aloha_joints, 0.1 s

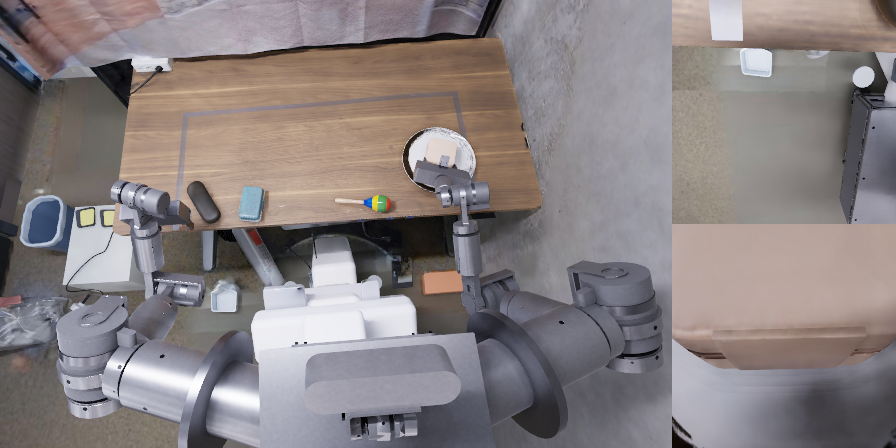R joints 115 -92 -86 -96 -32 81 23, 569 -341 71, 66 -23 -71, -33 -94 0, 95. L joints 56 73 -87 -107 -13 141 -20, 415 534 94, 2 0 -100, 0 -100 0, 96. Camera 24 37 1221, 30 -1 -95, -8 -100 -1
[0.981, 1.278, -1.519, -1.869, -0.230, 2.463, -0.358, 1.00, 1.999, -1.613, -1.494, -1.683, -0.551, 1.409, 0.400, 0.99]

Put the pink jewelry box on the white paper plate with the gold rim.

[0.981, 1.278, -1.519, -1.869, -0.230, 2.463, -0.358, 1.00, 1.989, -1.612, -1.501, -1.664, -0.565, 1.390, 0.424, 0.55]
